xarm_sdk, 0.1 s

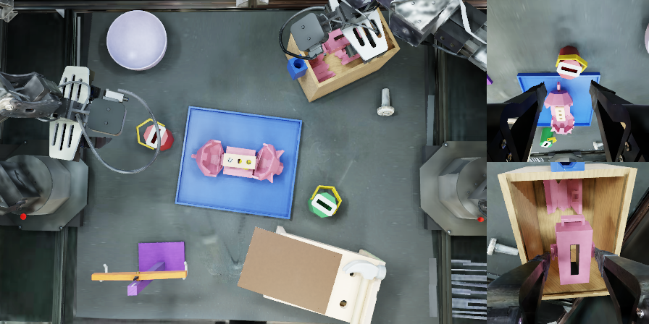R 287 -176 158, 2 1 -100, 90 43 2, 45. L 113 264 182, -4 -26 -96, 99 -14 0, 46. Camera 0 -8 853, 7 3 -100, 1 -100 -3
right.set_servo_cartesian([287.2, -176.2, 158.4, 178.8, 0.0, 115.2])
right.set_gripper_position(640)
left.set_servo_cartesian([113.2, 263.9, 182.3, -179.9, 15.5, 82.0])
left.set_gripper_position(654)

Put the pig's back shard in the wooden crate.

right.set_servo_cartesian([292.9, -184.1, 123.3, 179.7, -0.3, 116.0])
right.set_gripper_position(426)
left.set_servo_cartesian([113.1, 263.9, 182.4, -179.9, 15.4, 81.9])
left.set_gripper_position(641)
